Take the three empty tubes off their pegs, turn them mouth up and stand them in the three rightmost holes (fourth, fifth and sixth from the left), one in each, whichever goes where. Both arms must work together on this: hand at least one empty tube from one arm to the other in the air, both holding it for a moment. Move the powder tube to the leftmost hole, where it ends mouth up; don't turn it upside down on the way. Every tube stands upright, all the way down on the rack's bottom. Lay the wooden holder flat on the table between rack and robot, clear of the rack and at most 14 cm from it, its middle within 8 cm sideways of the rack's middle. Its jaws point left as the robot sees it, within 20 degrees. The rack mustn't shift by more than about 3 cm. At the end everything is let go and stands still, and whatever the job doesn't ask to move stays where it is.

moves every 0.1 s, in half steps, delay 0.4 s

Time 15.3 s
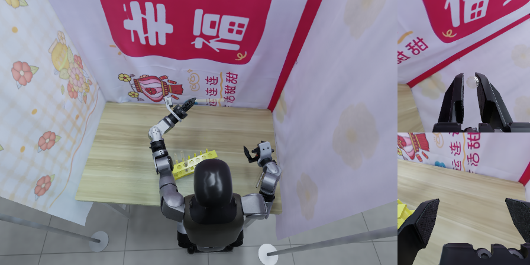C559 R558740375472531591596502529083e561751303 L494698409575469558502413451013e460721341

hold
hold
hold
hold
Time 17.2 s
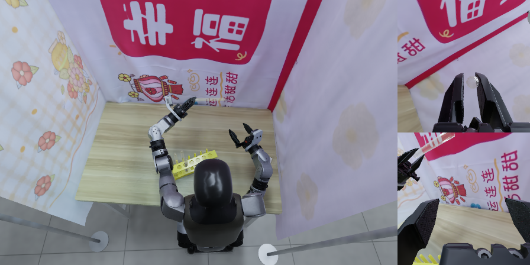C559 R536718389449481584576535555083e554750315 L495696409576468557501414449013e460720342

R491442535492482576500e471484532
R493458538486484569500e474484528
R493470538483484563500e476484526
R489480533479484554500e478486522
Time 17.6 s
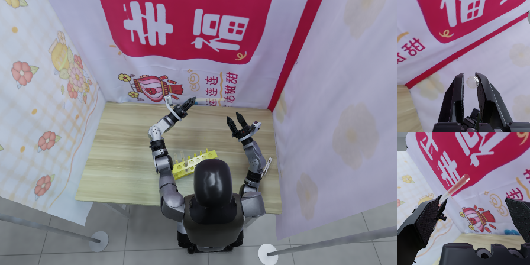C559 R533706394455458579552559561083e549749320 L495696409576468557501414449013e460720342

R488488529482484545500e482486519
R484490521487486533500e485488515
R485490513492488521500e489492511
R486488505497492510500e493494507
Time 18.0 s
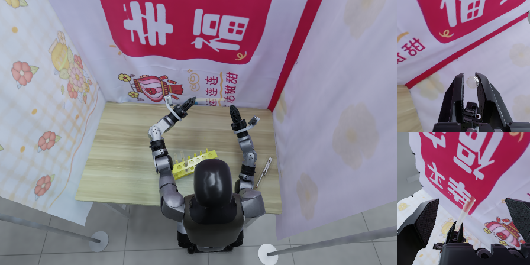C559 R533700402470450581516581556083e545746325 L495696409576468557501414449013e460720342

R488486499502494504500
R488486497
R488486497
R488486497
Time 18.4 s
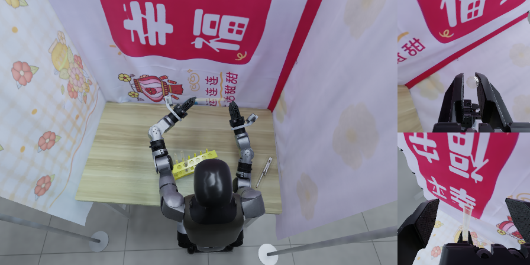C559 R532700405474452584502586550083e543745326 L495696409576468557501414449013e460720342

R490490497
R492492497
R496496498
hold
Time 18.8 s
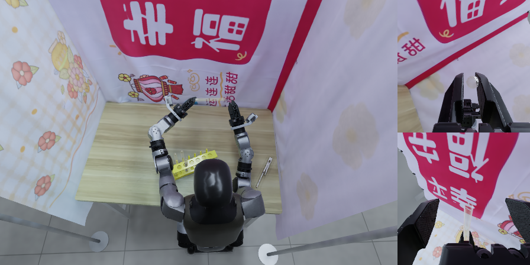C559 R532700405474451583500586551083e543745327 L495696409576468557501414449013e460720342

hold
hold
R490496505500500500490
R479494508500500500490
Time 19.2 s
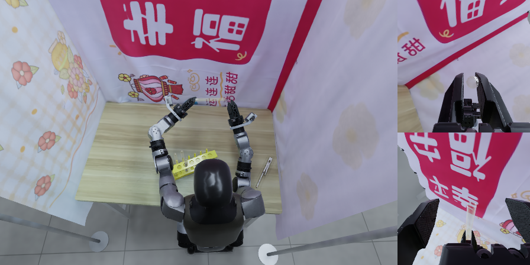C559 R531699405473451583500586551083e542744327 L495696409576468557501414449013e460720342

R471494514500502500483
R471498516498502500488
R479500512498502500494
R483500511498502498488
R481500510500502498488
R479498510500502498493
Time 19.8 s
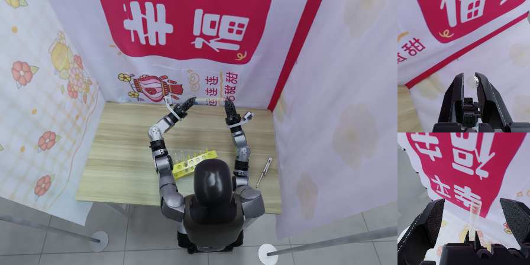C559 R527697406473449582497585552066e540744328 L495696409576468557501414449013e460720342

R483500509
R487500509498502498491
R485500509498500498491
R483498509500500498495
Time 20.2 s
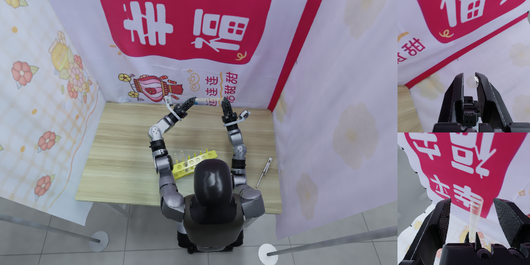C559 R523696408474449582497585552052e538742330 L495696409576468557501414449013e460720342

R487500507
R492502503500502498465
R494502501498502498465
R496500502500500498479
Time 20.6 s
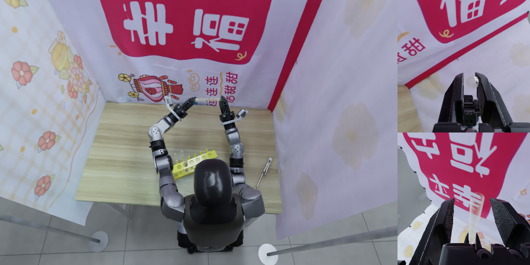C559 R521696409474450582497586552044e536741330 L495696409576468557501414449013e460720342

R496500500500500498495 L498504502
R496498500500500498495 L498504502
R498498500500500498495
R496498500
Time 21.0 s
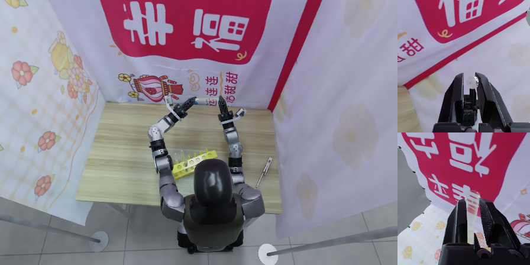C559 R520696410474450583497586551015e536741331 L495696408576467556501414449013e460720342

R498496500
R500498500
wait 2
L500502500500500500517
L500502500500500500517
R510500497502500494490 L487506491500500500513
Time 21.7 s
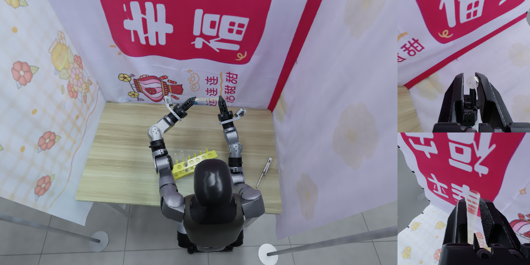C559 R520696410474450583497586551015e536741331 L494696408576467557501414449013e460720342

R521502494503498488490 L471508484
R504510472509492469490 L452510468504502500500
R484518453512488455490 L443510457506502502500
R463524435515484441490 L451530440514502523500
R452524426517482435490 L464542427523504542500
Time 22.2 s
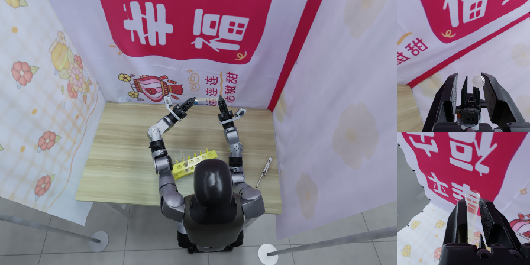C559 R520696409472450582500586552015e537741331 L493698408576470558503413450029e459721341

R454528424518482431490 L475554420527504558500
R454528424516482431490 L483562420527504564500
R456530424516484431490 L485566420527504566500
R458530424516484431490 L482562422529504567500
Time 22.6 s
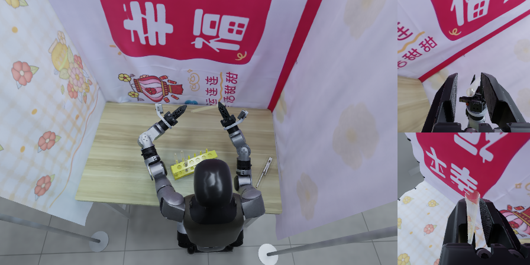C559 R518698401453454575519578559014e546743329 L483704401577475558511415448029e452726336

R460532424516484433490 L480560424531504567500
R462532425516484433490 L480562424529504565500
R466530429515484435490 L476562426529502565500
R467534433515486435490 L474558428531502565500
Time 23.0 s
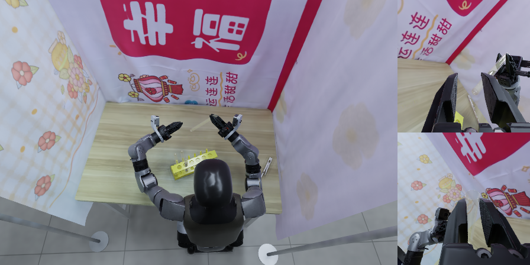C559 R508702388428473564542556571014e556742327 L478717388584499555540433438029e442731324

R468552449511488445490 L473548436531502559500
R471568463508492452490 L475538444530500555500
R477576484505496464490 L477524462525498542500
R482572499506500472490 L480516474519498532500
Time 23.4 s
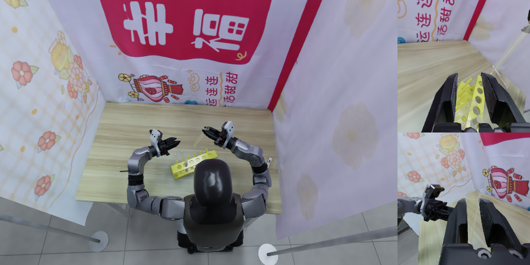C559 R500707374415500553551526582014e563736330 L474731374580526554560462429029e435733310

R489558507505502482490 L483502489515498517500
R493546507503502486490 L486498497507498509500
R501522512502504494490 L488496501
R505506514500506500490 L490498501
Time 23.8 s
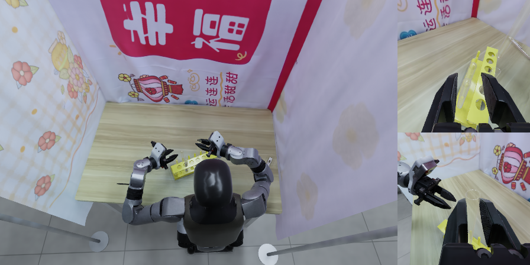C559 R494718365414522545548506588014e563733332 L471740364572541557565490425029e432733297

R507496515500508504490 L488500501
R509494515498508506490 L488500501
R509494515498508506490 L490500501
R511494515498506506490 L494500501
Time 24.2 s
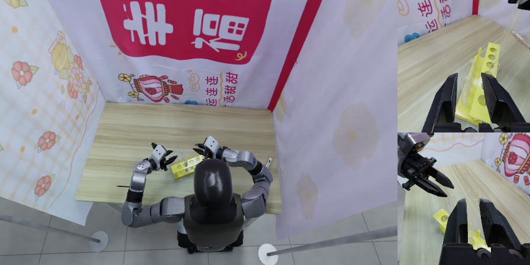C559 R491726364415529544546499589014e563735331 L470740363570542558565497424029e432733295

R509494513500506504490 L496500500
R507496511
R505498506
R502500504
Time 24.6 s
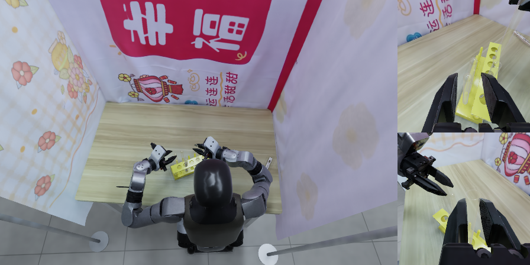C559 R491726364415528544546500589014e562735331 L469740363569542559566497425029e432733294

hold
hold
hold
hold
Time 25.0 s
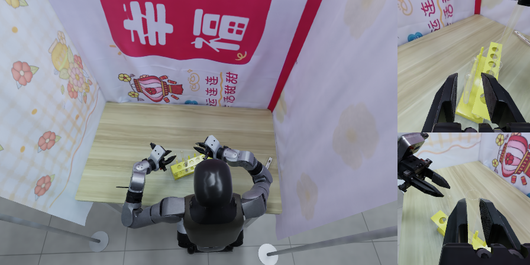C559 R492725366415527546548500588014e563735331 L469740363569542559566497425029e432733294

R498510498 L504512504
R494522498 L507526509
R494530498 L513536513
R494532496 L517540515
R494536496 L517536513
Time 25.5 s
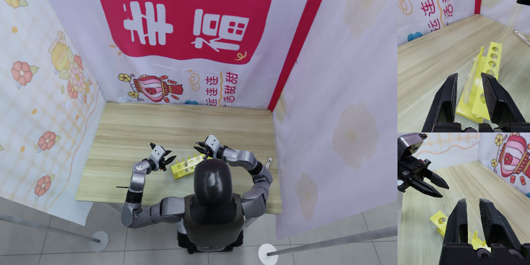C559 R492725366416527547549500587014e563735331 L469740363569542559566497425029e432733294

R496540496 L515532511
R496548498 L511518507
R496550498 L508508505
R496536498 L504502502
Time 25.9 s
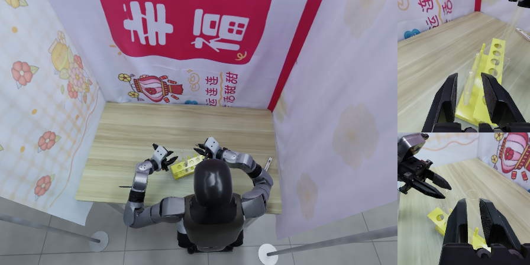C559 R492731366416528547549502587014e563738328 L471745365569543559566497425029e434735295

R496528498 L504500502
R498528498 L504500502
R498530496 L506500500
R498524496 L504500500
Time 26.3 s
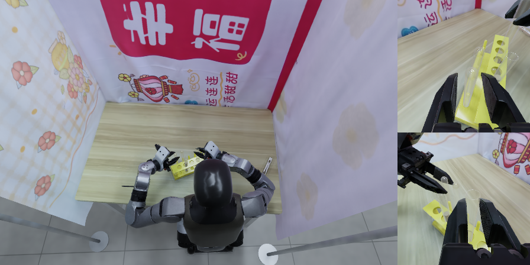C559 R492740366416528547549501587014e565741322 L472749366569543559566497425029e435736295

R496514496
R496512496 L502498500502500500479
R496512496 L500500500502500500479
R496512496 L502500500502500500488
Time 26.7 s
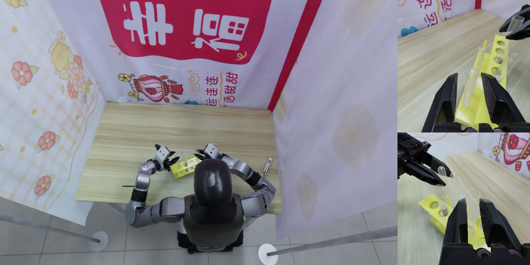C559 R492745366416527547549501587014e566743320 L472749366569543559566497425029e435737295

R496510496 L502500498500502500495
R497510494 L500502498498500500495
R497510494 L500502500500500500495
R497506494
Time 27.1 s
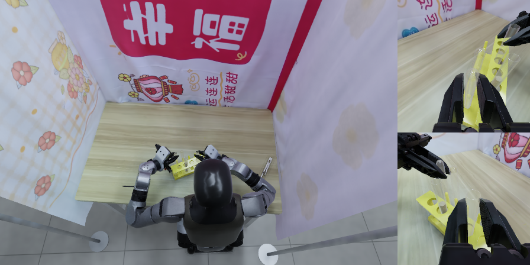C559 R492747367416528547549500587014e566743319 L472749366569542559566498425013e435737295

R496504496
R496502496
R498502496
R498502496
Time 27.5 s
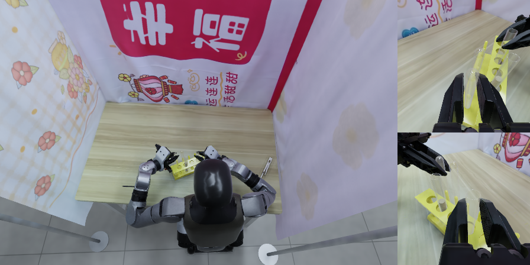C559 R492749366416527547549500587014e566744318 L472749366569542559566498425013e435737295

R498502496
R498502496
R498502496
R498502496
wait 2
R498500498498498500514 L500482500
R500500498498500500510 L500464500
R506484495498500500507 L500444498
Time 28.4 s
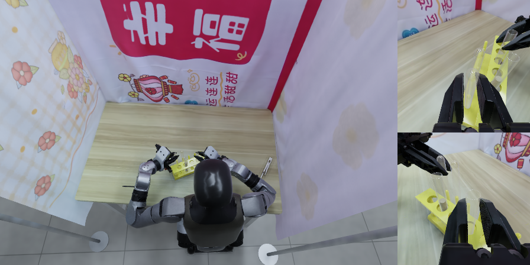C559 R492749366416527547549500587014e566744318 L472749366569542559566498425013e435737295

R513462493 L502430498
R525438492501500506500 L500428498
R533422495501502508500 L500428498
R543414520496508530500 L500430498
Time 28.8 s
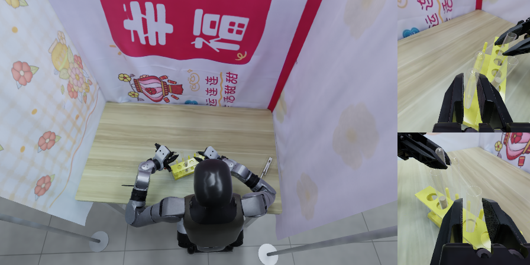C559 R492750365416529546549501587023e567743318 L472745366568543559566498425013e434735297

R549418542488512551500 L500430498
R555420563484518567506 L496424498496500496490
R558420571484520571506 L488416499497498492490
R558420571484520573506 L478400502496496482490
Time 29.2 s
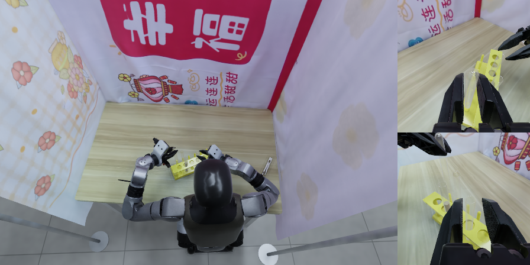C559 R496741364416526547549503587023e569742317 L472734367569542559566498425013e432731301

R560424571482520573500 L472390504494494473490
R562426571482520573505 L488402525490492453490
R564426572482520573500 L508424545487490435490e512492543
R564426570484520573505 L533460563484492424490e526530548
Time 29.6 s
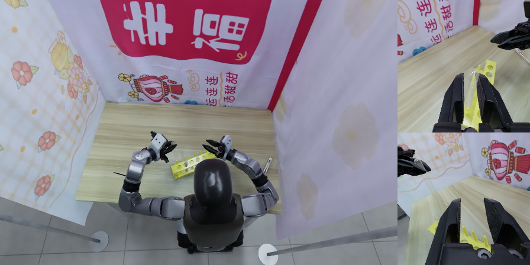C559 R504729373416500554551530580028e568744315 L472720367570541559565498424013e430724308

R564428570482520573500 L542474572484490424490
R562430569482520573500 L550476576488490423490
R564432570482520573500 L548474576490490423490
R559440563482518567505 L546474576490488425490
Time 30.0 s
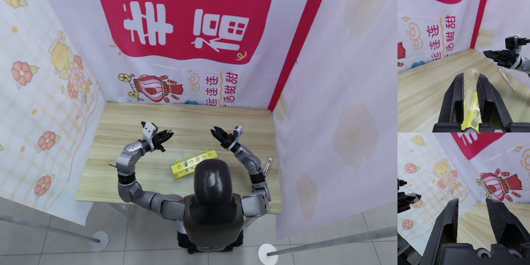C559 R514716387431471566539562568035e560747317 L471704374575519563566471430013e433721317

R553446557485514559505 L544468576492486425490
R541458542488510545500 L548470576492488425490e611546543
R532468531491508533500 L544468578492486427490e617532538
R515482515495504518500 L540476574492486433490
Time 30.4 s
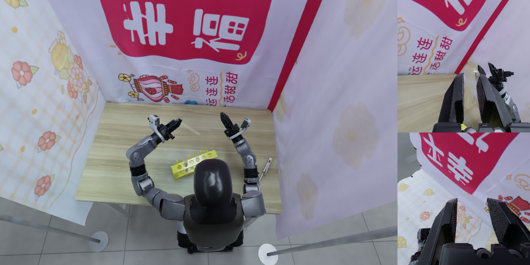C559 R523706397453455576519579558037e552747322 L480702387574492567551441437013e443731324

R501488506499500510500 L535476567493486439490
R494490501 L530478549498490456490
R492490501 L527478536501494468490
R492488499 L519480516503498486490
